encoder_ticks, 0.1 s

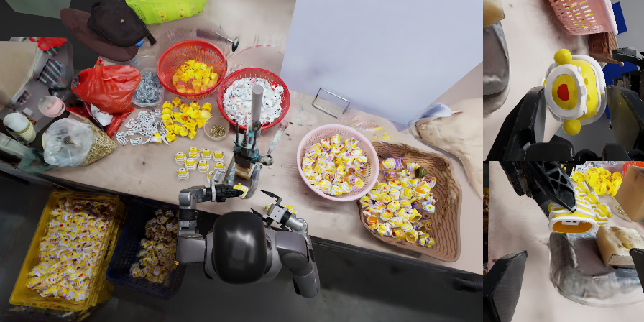R joints 25 -18 2 -20 0 -17 47, 177 -71 121, 59 78 -23, 81 -53 25, 71. L joints -19 14 2 -5 -34 79 -51, 218 -3 105, 10 -97 -24, -41 -26 88, 39. Camera -37 6 1113, 35 -2 -94, -3 -100 1
2334,1839,2068,1822,2044,1854,2585,71,1836,2203,2076,1990,1660,2948,1466,39

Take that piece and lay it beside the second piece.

2321,1844,2079,1839,2034,1835,2584,73,1836,2187,2064,2005,1647,2926,1452,0
